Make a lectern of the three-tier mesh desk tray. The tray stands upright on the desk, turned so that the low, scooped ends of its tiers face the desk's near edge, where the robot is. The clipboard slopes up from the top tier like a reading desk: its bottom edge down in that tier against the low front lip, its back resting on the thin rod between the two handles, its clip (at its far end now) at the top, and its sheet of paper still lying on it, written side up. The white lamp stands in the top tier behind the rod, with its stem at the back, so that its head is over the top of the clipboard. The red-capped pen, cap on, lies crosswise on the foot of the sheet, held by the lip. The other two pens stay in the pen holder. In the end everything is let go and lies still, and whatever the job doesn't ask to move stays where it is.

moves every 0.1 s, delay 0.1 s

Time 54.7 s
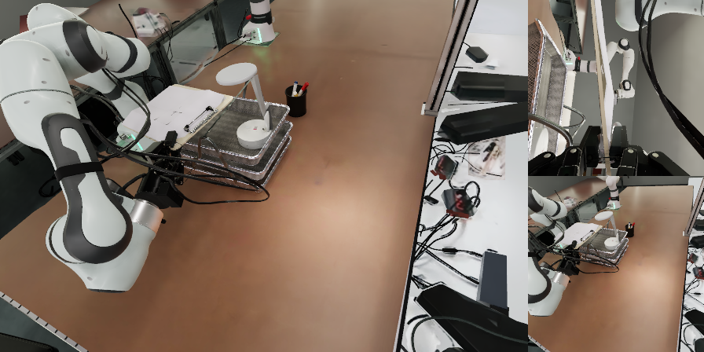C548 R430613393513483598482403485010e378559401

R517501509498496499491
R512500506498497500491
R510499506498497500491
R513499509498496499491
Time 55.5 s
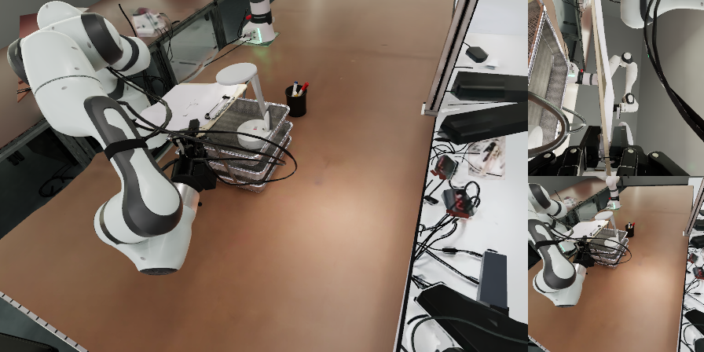C548 R442613400502486599483402487010e386559403

R507500504499498500491
R506500504499498500491
R506500503
R504500501
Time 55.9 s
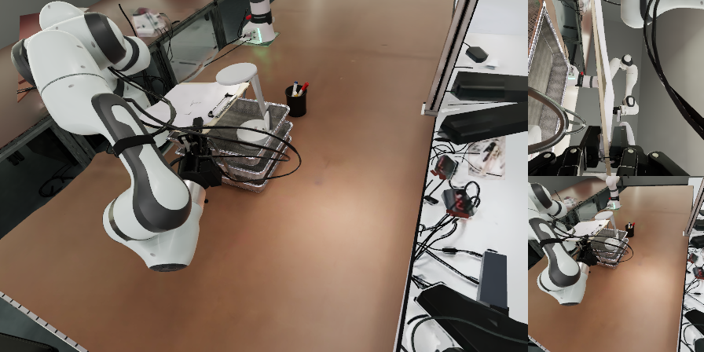C548 R444613402499487599483402487010e388559404

R502501500
hold
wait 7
R510497510498497498491
R521493520496494497491
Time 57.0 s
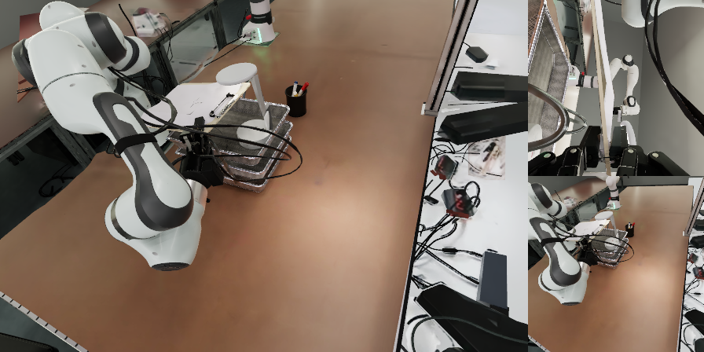C548 R445613403499487599482402487010e389559404

R525493525495493497491
R525495521493495492491
R521497513493498488491
R515498509494499491491
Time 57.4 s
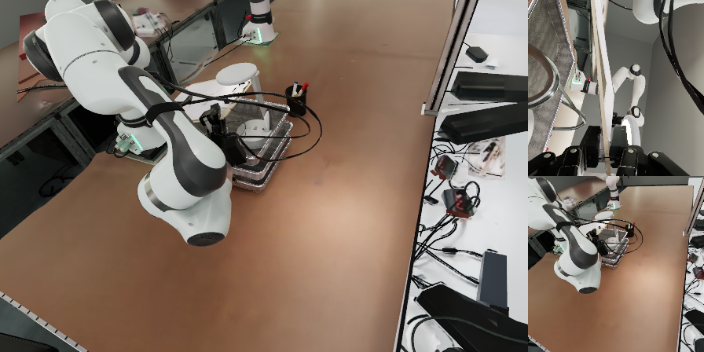C548 R456610411490496599474404494010e394555408

R509498509493499490491
R506500509492500485491
R501506506494500489491
R497510505497500495491
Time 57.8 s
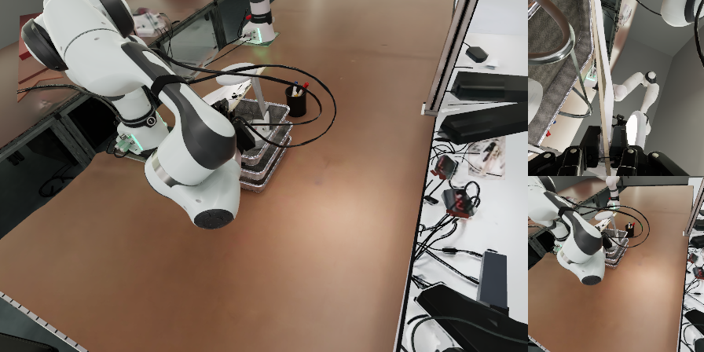C548 R461609414490508599458410503010e394551412

R497513501
R497510500
R497506500
R498507501
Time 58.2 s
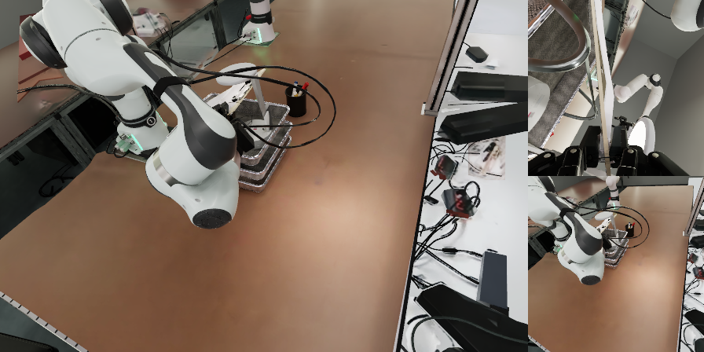C548 R460613415491509599455411504010e394550412

R498509502500499501491
R497509501
R497507501500500501491
R497505501500500501519
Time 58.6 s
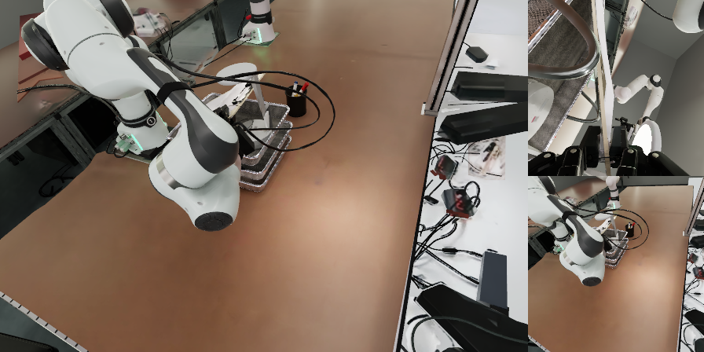C548 R460615415490509599456410504010e395551412

R498503501500499500519
R499503502500499500518
R499503500499499500512
R499502499499500500506
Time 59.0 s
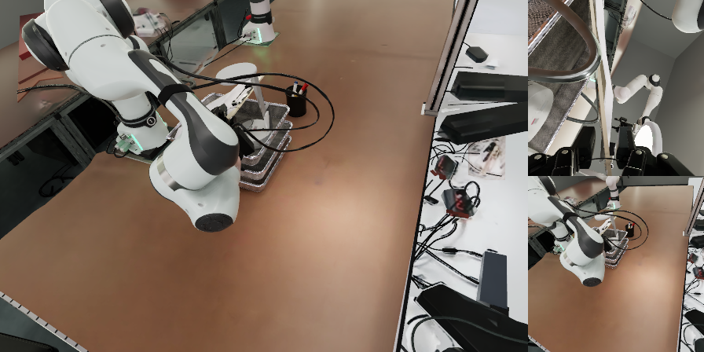C548 R459616416490508599457410503025e395551411

hold
hold
hold
hold
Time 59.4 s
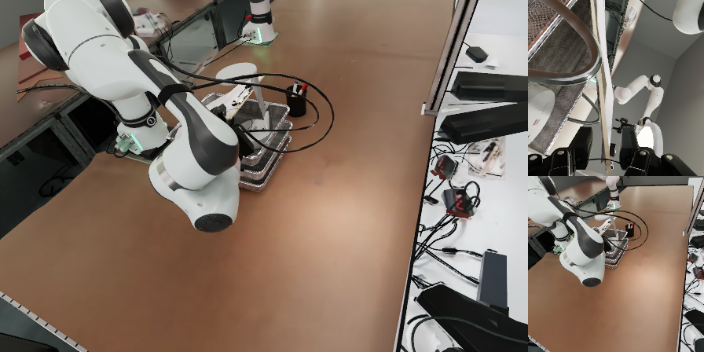C548 R459616415490508599457410503028e395551411

hold
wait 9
R501499486
R503498471
R503497463
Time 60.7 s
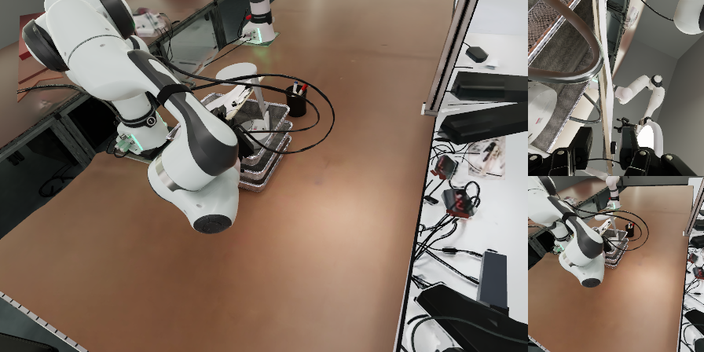C548 R460616412491509599456410504028e395553411

R505482467499501497500
R508467471495502494500
R508448486490504491500
R507443502489506489500
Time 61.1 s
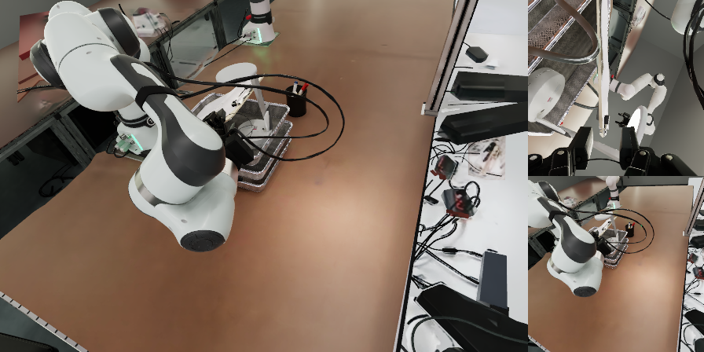C548 R463607399494515599450414510028e394557408

R506446514489508489507
R506450515489509490507
R505459515489510491508
R505466517489511492500
